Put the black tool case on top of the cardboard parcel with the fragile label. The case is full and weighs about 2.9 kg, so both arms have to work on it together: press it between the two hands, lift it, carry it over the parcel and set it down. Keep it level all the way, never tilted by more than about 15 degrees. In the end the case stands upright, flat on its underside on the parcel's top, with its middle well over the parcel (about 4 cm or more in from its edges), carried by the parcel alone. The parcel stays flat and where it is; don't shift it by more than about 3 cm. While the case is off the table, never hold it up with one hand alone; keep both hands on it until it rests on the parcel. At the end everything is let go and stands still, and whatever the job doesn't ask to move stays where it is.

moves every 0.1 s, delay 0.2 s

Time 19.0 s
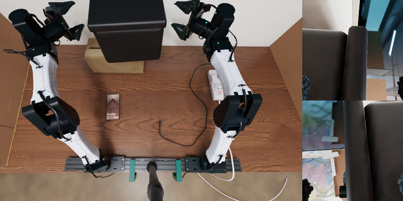C569 R526602384418500558499600498092 L427604385562502578498400504093

R499504502
R499504501
R499503501
R499503501
R499503501
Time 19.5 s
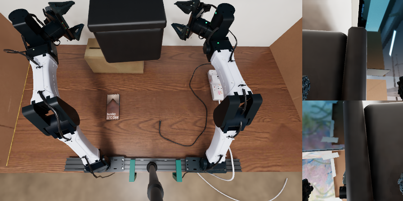C569 R526602384419500558499600498092 L427603385562502578498400504093

R499503501
R499503501
R499502501
R499502501
R499502501
R499502501
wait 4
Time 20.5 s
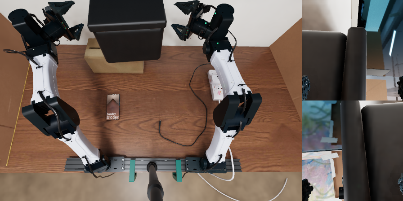C569 R526603384419501558499600497092 L427603385562502579498400503093

hold
hold
hold
hold
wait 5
